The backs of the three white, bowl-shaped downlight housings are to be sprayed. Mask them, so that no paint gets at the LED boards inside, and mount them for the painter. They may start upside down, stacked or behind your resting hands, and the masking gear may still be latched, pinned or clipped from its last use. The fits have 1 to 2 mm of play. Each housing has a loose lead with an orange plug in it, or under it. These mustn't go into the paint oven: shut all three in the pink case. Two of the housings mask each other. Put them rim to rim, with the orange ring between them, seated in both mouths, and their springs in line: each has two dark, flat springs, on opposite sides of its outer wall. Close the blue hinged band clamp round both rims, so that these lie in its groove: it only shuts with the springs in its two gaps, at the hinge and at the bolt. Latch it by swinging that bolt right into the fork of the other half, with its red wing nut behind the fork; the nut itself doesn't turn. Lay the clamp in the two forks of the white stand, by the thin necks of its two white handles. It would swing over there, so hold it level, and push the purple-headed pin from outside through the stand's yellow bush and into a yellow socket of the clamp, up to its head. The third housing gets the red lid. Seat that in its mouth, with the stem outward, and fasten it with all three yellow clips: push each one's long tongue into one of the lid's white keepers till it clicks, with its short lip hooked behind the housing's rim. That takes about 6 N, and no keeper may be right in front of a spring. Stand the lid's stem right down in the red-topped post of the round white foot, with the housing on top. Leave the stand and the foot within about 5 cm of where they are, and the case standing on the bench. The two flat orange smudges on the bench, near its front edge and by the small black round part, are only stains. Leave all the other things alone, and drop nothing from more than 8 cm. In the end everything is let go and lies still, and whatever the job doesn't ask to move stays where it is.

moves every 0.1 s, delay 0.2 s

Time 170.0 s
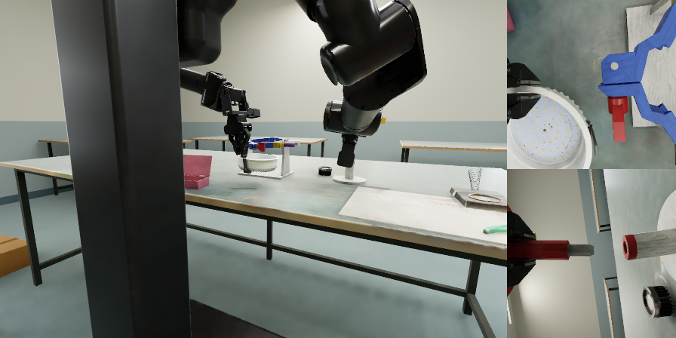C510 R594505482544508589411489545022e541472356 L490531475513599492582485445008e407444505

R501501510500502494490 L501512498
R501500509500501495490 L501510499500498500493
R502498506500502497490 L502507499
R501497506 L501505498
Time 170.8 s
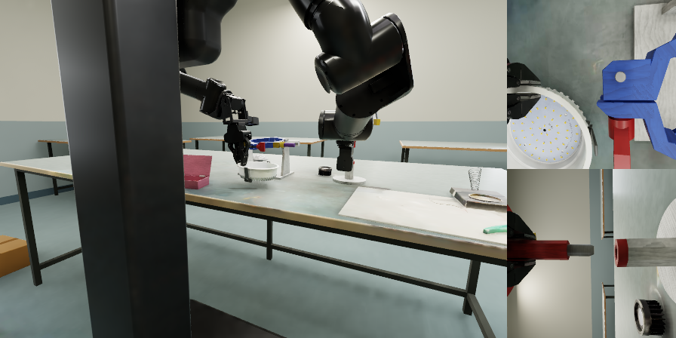C510 R593508486548507588412498548022e540474361 L490537475513599493585485449008e408447503

R501497505 L501502499
R501496504 L502501499
R502495503 L502500499
R502495502 L502500499
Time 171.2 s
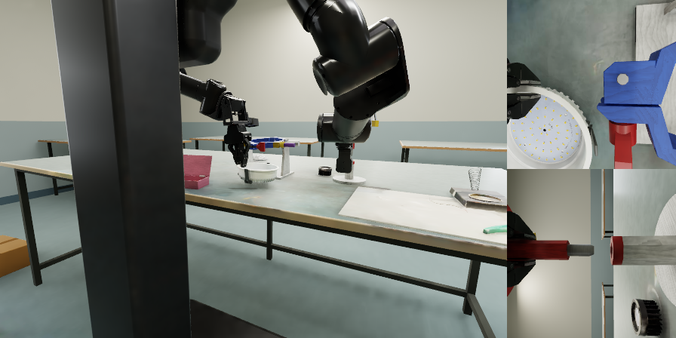C510 R593509487547506588412499548022e539475362 L490538475513599493585485449008e408447503

R502495502 L502499499
R502495502 L502499499
R502495502 L502499499
R502495502 L502500499
R502495502 L502500499
R502495502
R501496502
R501497501
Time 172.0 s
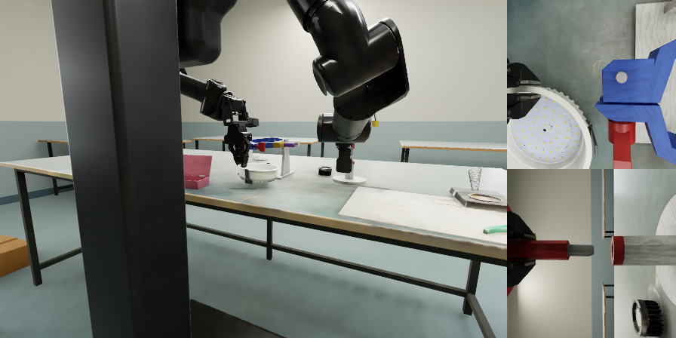C510 R593508488547506588412498548022e540475362 L490538475513599493585485449008e408447503

R501498500
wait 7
R500502500 L500502500
R499504500 L500504500
R499509500 L499509499
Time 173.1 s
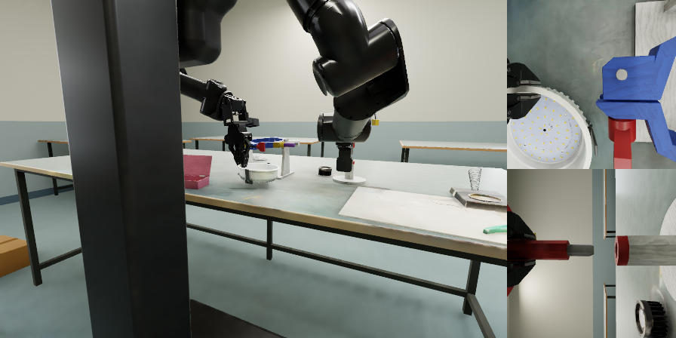C510 R593508488548505588412498548022e539475363 L491538475513599493585485449008e409448503

R497511500 L499513498499500499493
R497512500499500500490 L499512498
R498512501 L498509500
R499511501 L500505500
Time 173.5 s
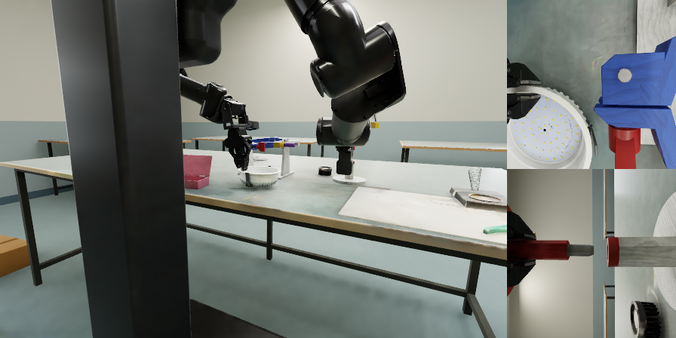C510 R593511487548505588412499548022e538476364 L490542475514599492584484449008e409449502

R498510501 L499502500
R498511501 L500500499499500500519
R498511502 L500500499499500500519
R499512501 L499500500500500500516
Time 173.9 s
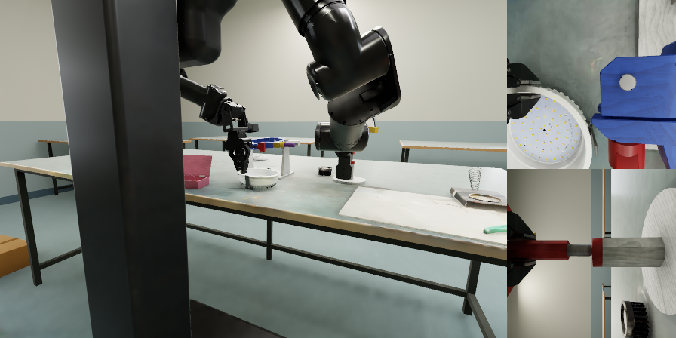C510 R593515487548505588412499548022e537477366 L491543475514599491584483449016e409449502

R499512500 L499500500500500500505
R499508501
R499506501
R499505501
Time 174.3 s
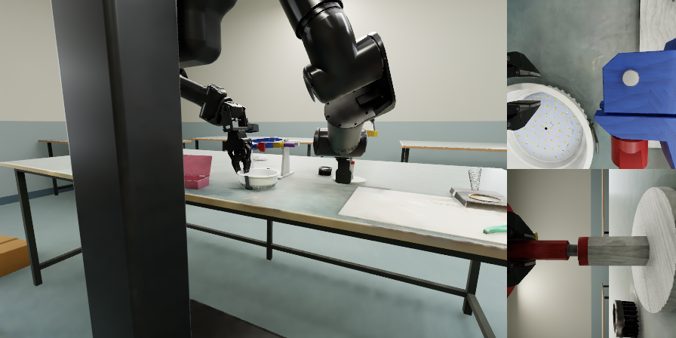C510 R593518487548505588412499548022e536478368 L491543474515599491584483449026e409449502

R499506501
R499507501
R499506501
R498504501
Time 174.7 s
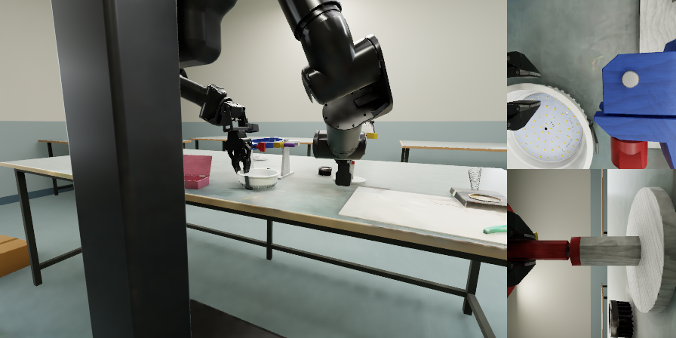C510 R593520487548505588412499548022e536478369 L491543475514599491584483449026e409449502

R498502501
R498502501
R498502501
R498502501
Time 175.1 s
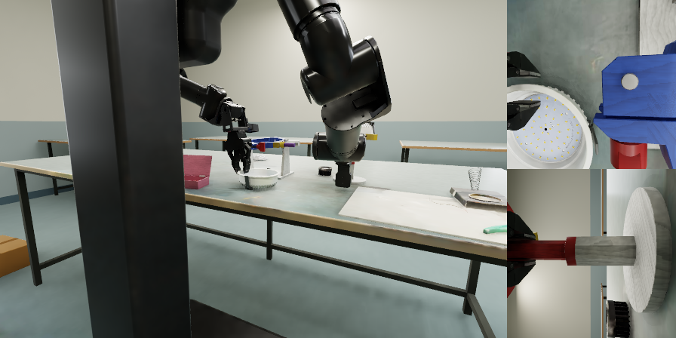C510 R593520488548505588412499548022e536479369 L490543475514599491584483449026e409449502

R498502501
R498502501
R499502500
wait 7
R499501500499500500519
R499501500499500500519
R499501500500500500517
R501500499500500499506
hold
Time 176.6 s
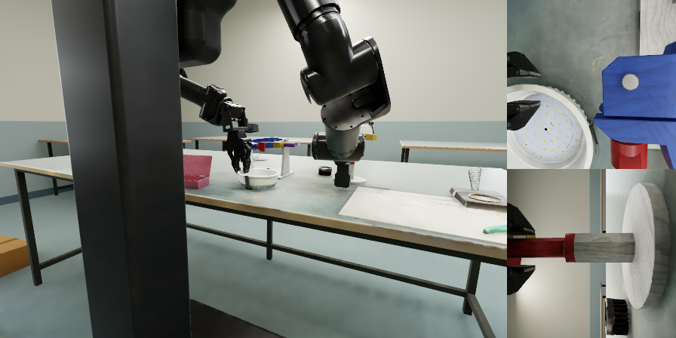C510 R592521488548506588412499548039e535479370 L490543475514599491584483449026e409449502

R502500499
R502500498
R502500498
R499499494 L500495501
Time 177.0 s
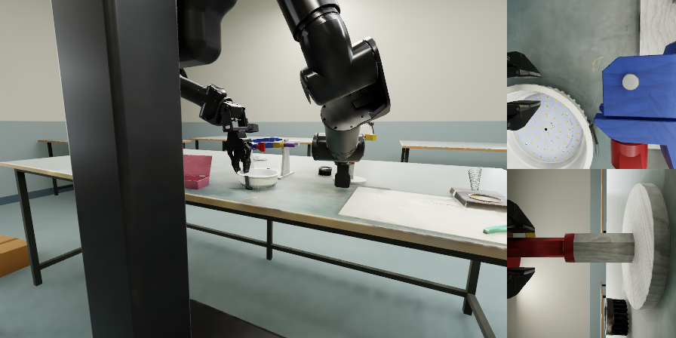C510 R592521488547506588412499547039e535479369 L490543475514599491584483449026e409449502

R496499489 L499490501
R490500476 L497480507501502500500
R487500467 L496473513501503500500
R491502475 L499480512
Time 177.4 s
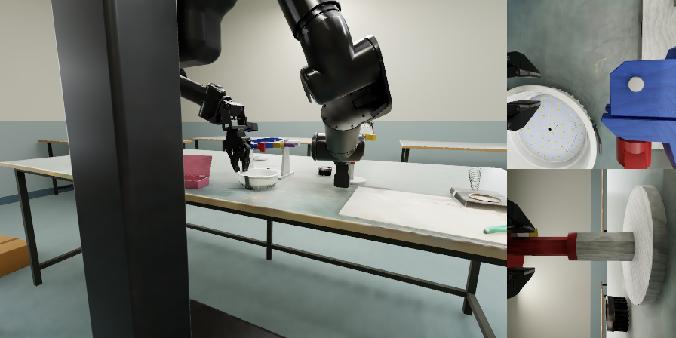C510 R589520483547505588412499547039e535478365 L488538475513599491583484447026e407447503

R491501477 L495487520502505499500
R489497473 L488490527501510500500
R489500472 L490491532502508500500
R489501474 L489493533503509500500
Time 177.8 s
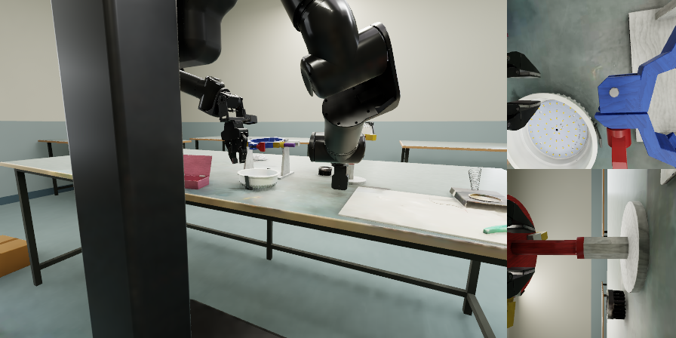C510 R585519475547505588412499547039e533476357 L485533481512599490579484440026e405442505

R489499474500500501500 L486496533502511500500
R488500472 L484496538503511500500
R492499477500499503500 L483496537503511500500
R494498483501498506500 L481496536502512500500
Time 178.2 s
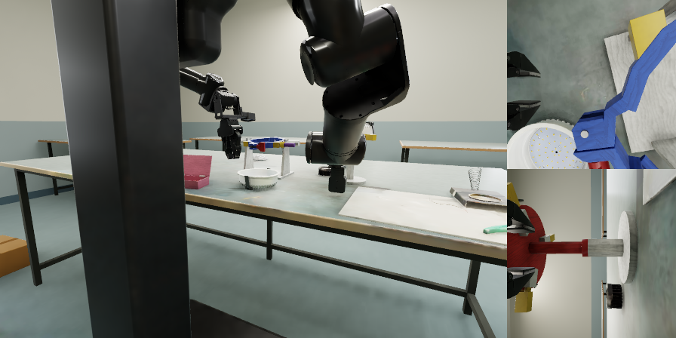C510 R579519464546506588412498547039e531472347 L479531494510599490567486427026e403435508

R495496486501498506500 L480497536502511500500
R496497489502498508500 L478497534503511500500
R499497493502497511500 L476497531503512501500
R500496495502496511500e512489492 L476497530502511501500e496484503
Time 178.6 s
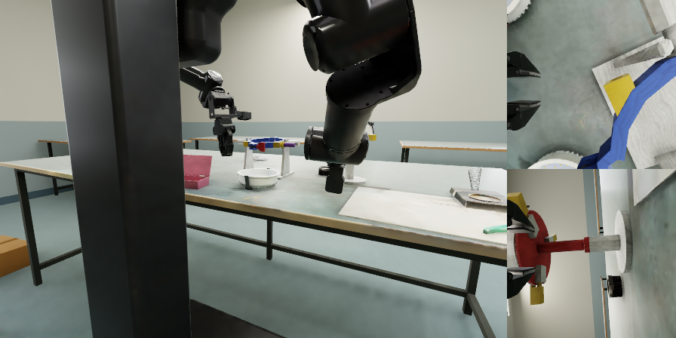C510 R577518460542508590411486543039e533468342 L470531507509599491553488416026e401429510

R500495495502496511500 L476498529502511500500
R498496496502496511500 L472498528503512500500
R498496496502496511500 L472498525502512501500
R500496496502496511500 L471499521501512501500
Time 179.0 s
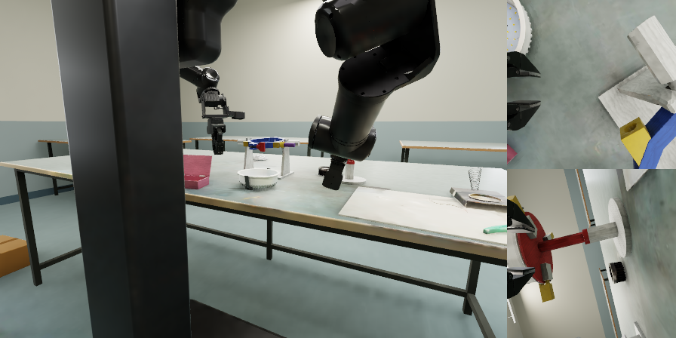C510 R576517459536511593412471538039e535465339 L461531517507599492539490409026e398425510

R500496495501496511500 L470499520502511500500
R499496495501497511500 L468500518502511500500
R499496496501497512500 L468500515502512500500
R498497496500496512500 L467501512501512501500
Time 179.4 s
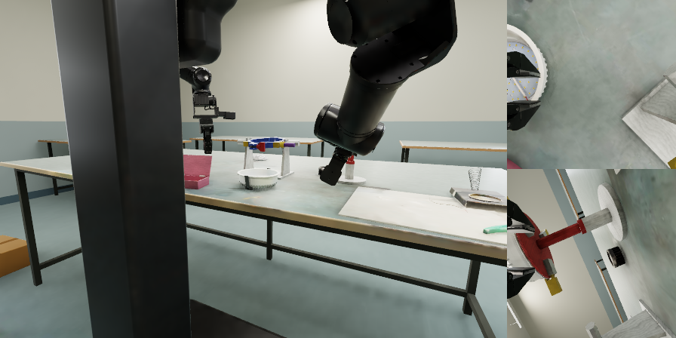C510 R575515458528514595417453531039e539461337 L447531526505600493521493402026e391421510

R499496496500496511500 L466501510501512501500
R499496496500497511500 L465502509502512500500
R499496496500497512500 L464502507501512500500
R499496496500497512500 L464503505501512501500
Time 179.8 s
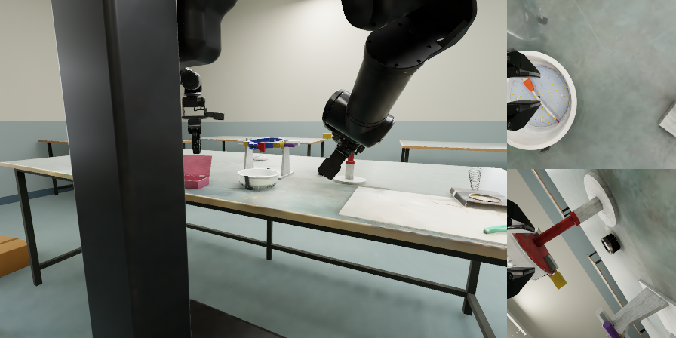C510 R574514457521517596424441527039e542457335 L435532530504600495505495400026e383418508

R499496495499497511500 L464503504502512501500
R498496495499497511500 L463503501501512500500
R498496496499497512500 L463504500501511500500
R498497496498497512500 L464504498501511501500
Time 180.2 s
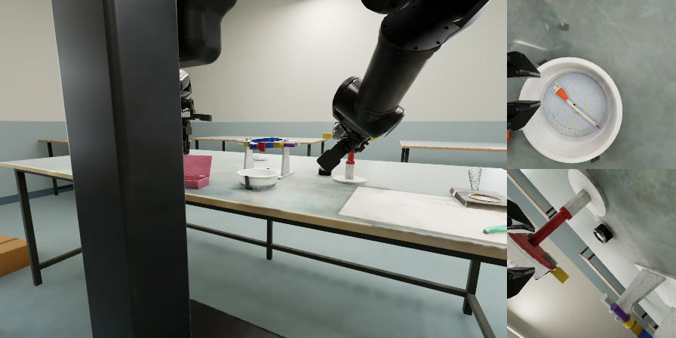C510 R573513456513520597435428524039e546452333 L420534532502600496487497401026e373416504

R499496496498497511500 L464504496501512501500
R499496496498497511500 L464504496501512500500
R498496496498497512500 L463505495501511500500
R497496496498497513500 L463505494501511501500
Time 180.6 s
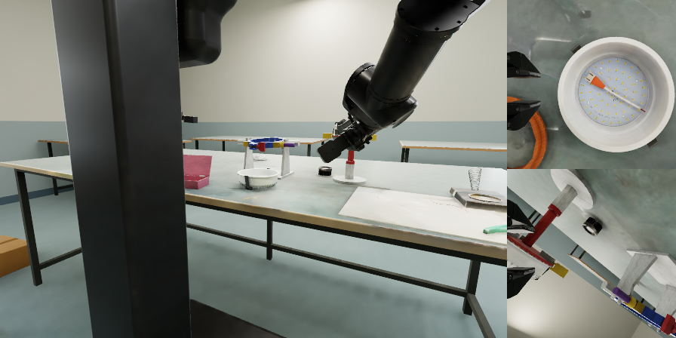C510 R572512454505524597448418523039e550447333 L405536531501600498470499405026e363415497

R498497496498497511500 L469504495501510501500
R498497495496497513500 L477503497501507500500
R497497494495497516500 L482502498501505500500
R497496494495497517500 L489501500
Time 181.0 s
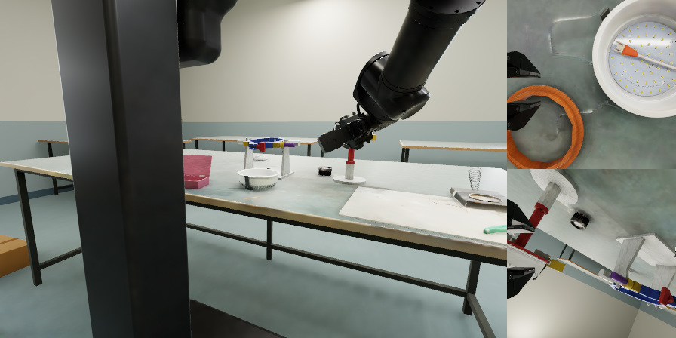C510 R570510453495527596467409524039e555442334 L392538529501600500456500410026e354416490

R497497493494497517500 L496499501
R497496493493497516500 L500498502
R497496494493497516500
R497497494492498516500
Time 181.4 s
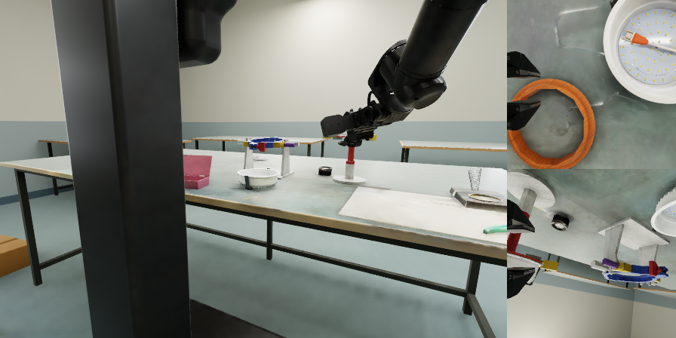C510 R568508450483531593490405530039e560436336 L390538529500600500455500411026e352416488

R497498493491498516500
R496497493491498516500
R496498493491498516500
R495498494490498515500
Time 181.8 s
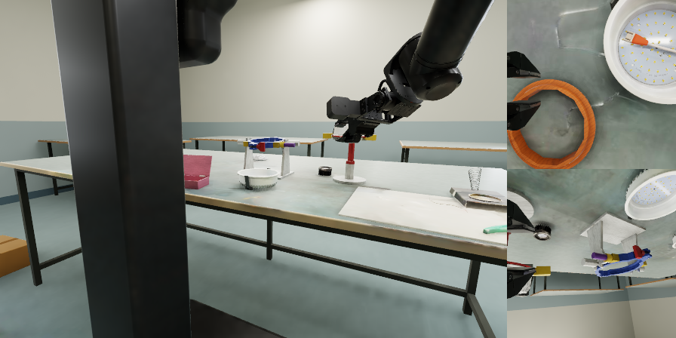C510 R566507448473536589510409540039e565431339 L390538529500600500455500411026e352416488

R495498494489498515500
R494498493489499515500
R494498493489499514500
R493499492488499514500
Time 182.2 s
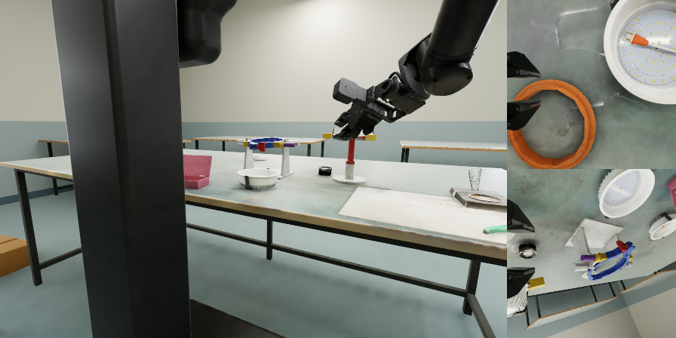C510 R563505445462541583531422554039e570427344 L390538529500600500454500411026e352416488

R494498493488499514500
R493498493487500514500
R493498493487500513500
R491499492486500512500
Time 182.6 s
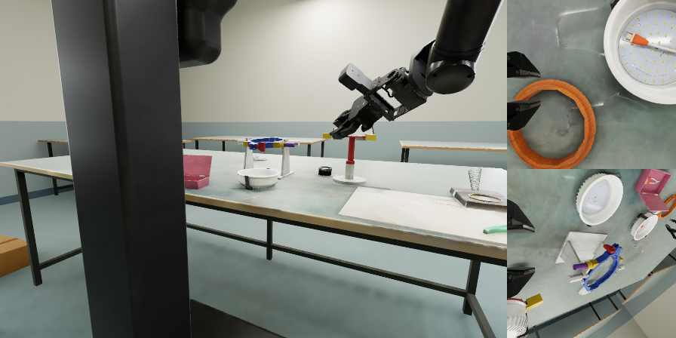C510 R560504443453546575546440566039e573422348 L390538529500600500454500411026e352416488

R491499491486500512500
R490500490485500512500
R489500490484501512500
R489501489484500511500
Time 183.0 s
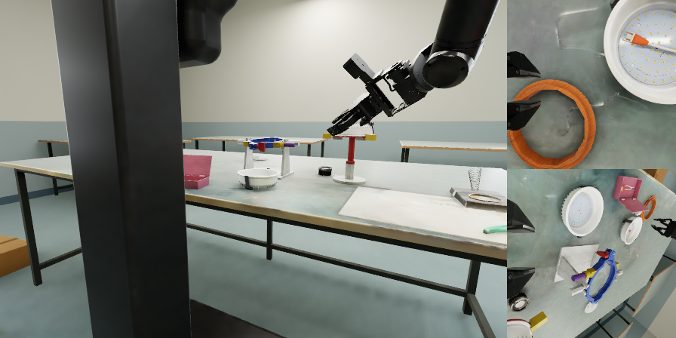C510 R558503440446550568555460573039e575416352 L390538529500600500454500411026e352416488

R489502489485500509500
R491502491489500506500
R493501493491500505500
R494500495492501505500
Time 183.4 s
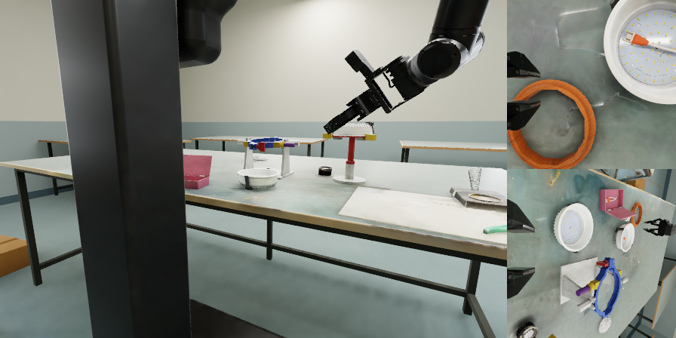C510 R554503437440554559560482578039e578409359 L390538529500600500454500411026e352416488

R494500495493500504500
R494500495493500504500
R496500497495500503500
R496500497496500502500
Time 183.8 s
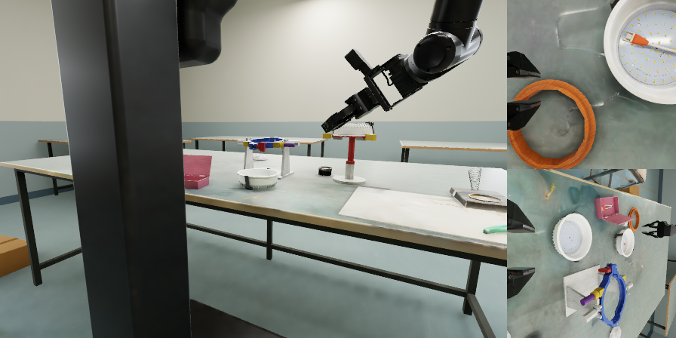C510 R553503436437556554563495578039e579405363 L390538529500600500454500411026e352416488

R496500496495500503500
R497500497496499502500
R498500499
R498500500
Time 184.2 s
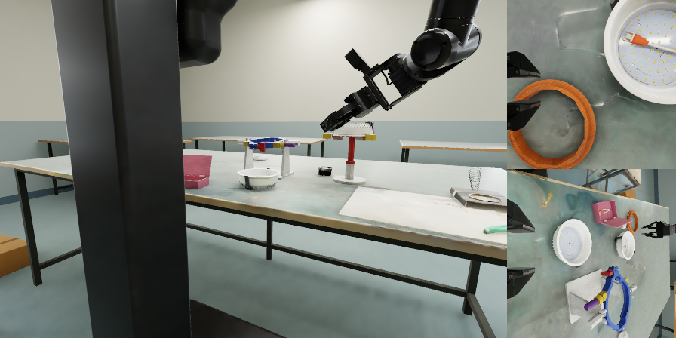C510 R552503435436557552563500578039e580403365 L390538529500600500454500411026e352416488

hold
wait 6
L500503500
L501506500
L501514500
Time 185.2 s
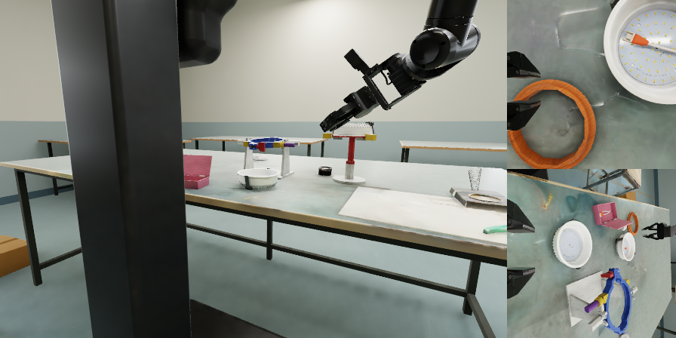C510 R551503435436557551562500578039e580403365 L390538529500600500455501411026e353416489

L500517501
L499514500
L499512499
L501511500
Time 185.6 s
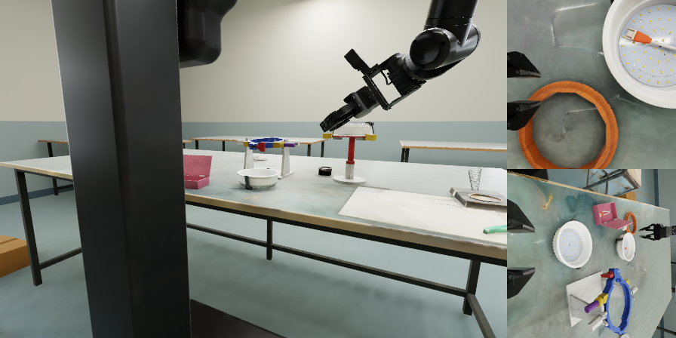C510 R551503435436557551562501578039e580403365 L390543529500600500455500411026e357417493

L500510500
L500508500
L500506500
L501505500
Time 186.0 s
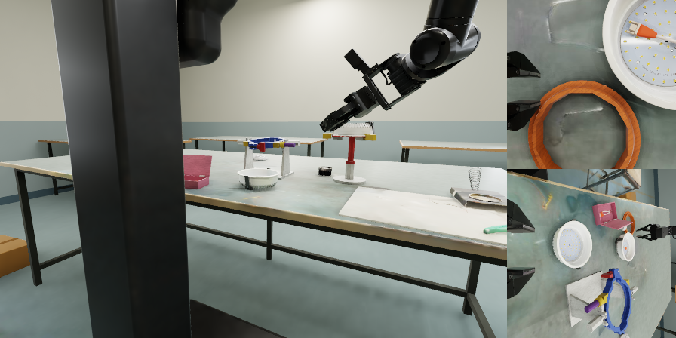C510 R551503435436557551562501578039e580403365 L390547529500600500454500411026e360418495

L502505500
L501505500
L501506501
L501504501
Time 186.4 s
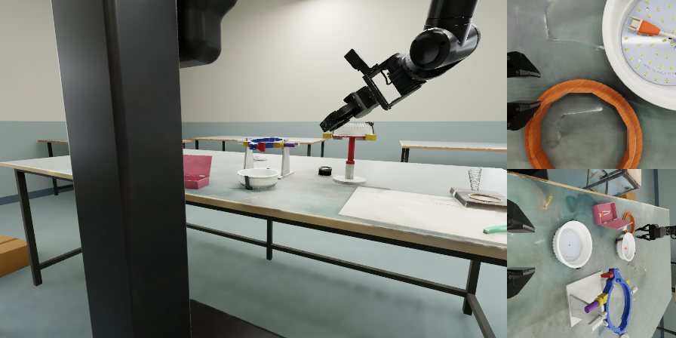C510 R551503435436557551562501578039e580403365 L391548529500600500454500411026e361419496

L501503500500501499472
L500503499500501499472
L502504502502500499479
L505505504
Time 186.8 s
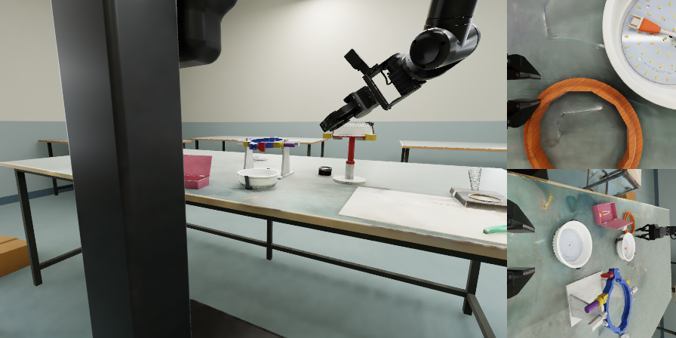C510 R551503435436557551562501578039e580403365 L389548528500600499455499411004e361419496

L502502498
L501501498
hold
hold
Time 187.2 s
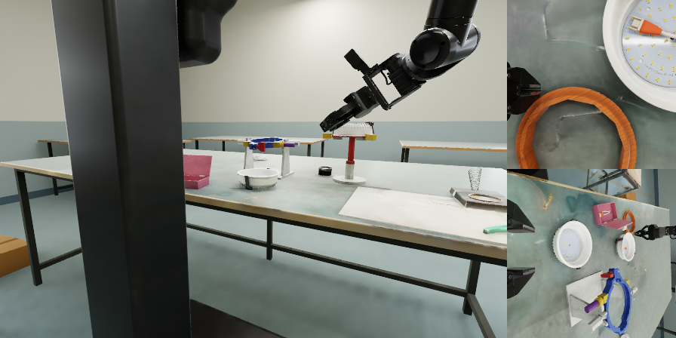C510 R551503435436557551562501578039e580403365 L391549530501600501455501411000e361419496

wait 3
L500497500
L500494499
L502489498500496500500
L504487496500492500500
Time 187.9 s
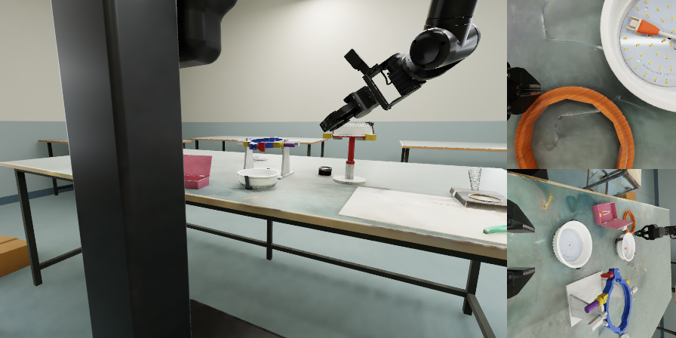C510 R551503435436557551562501578039e580403365 L391548529501600501455501411000e360419496

L508490494499488500526
L509493494500487500526
L508495496501490499521
L506497495500492499506
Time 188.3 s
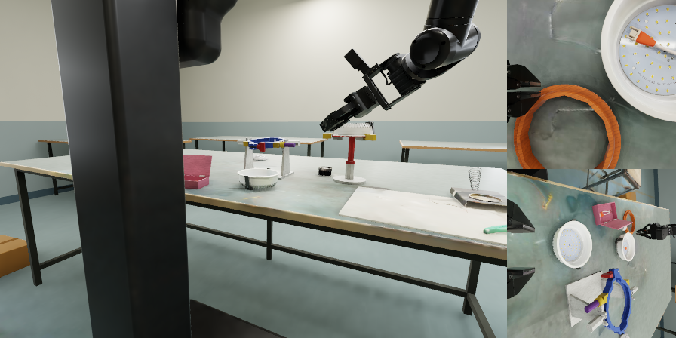C510 R551503435436557551562501578039e580403365 L393545527500600500469500405020e358418494

L505498497500493500500
L505498497500494500500
L505498496500495500500
L503498497500495500500
